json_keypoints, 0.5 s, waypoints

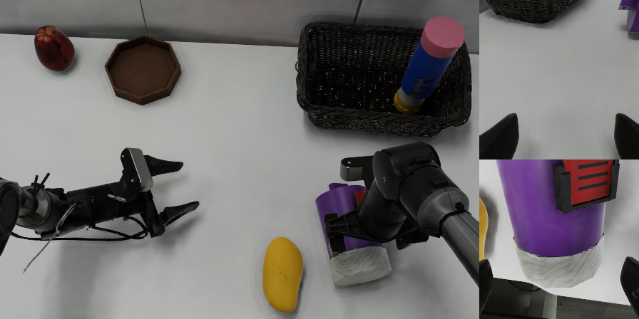R 271 -187 111, -15 2 -99, 20 -98 -5, 98. L 369 105 44, 41 -83 -38, -90 -44 -1, 70. Camera 16 -16 951, 41 3 -91, 7 -100 0
{"right": {"points": [288.7, -189.2, 229.5, 259.3, -129.0, 113.9, 282.4, -244.3, 107.9]}, "left": {"points": [319.5, 204.0, 90.0, 328.5, 85.0, 43.5, 408.9, 124.5, 44.1]}}

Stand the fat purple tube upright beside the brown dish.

{"right": {"points": [280.1, -181.7, 172.4, 242.3, -130.3, 54.6, 272.1, -245.6, 54.9]}, "left": {"points": [319.6, 203.9, 90.2, 328.5, 84.9, 43.4, 409.1, 124.6, 44.0]}}
